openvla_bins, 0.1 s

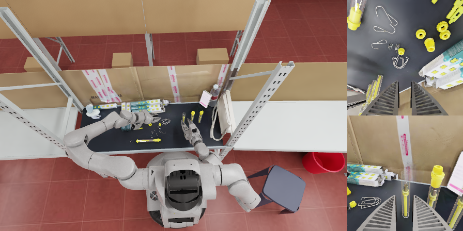R 85 42 1503, -29 -57 77, 95 -28 15, 33. L -114 11 1508, 54 -2 84, -62 -68 39, 25. Camera 1453, 0 -46 -89

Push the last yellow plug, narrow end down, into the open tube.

128 128 128 128 128 128 74 118 129 131 122 120 130 58
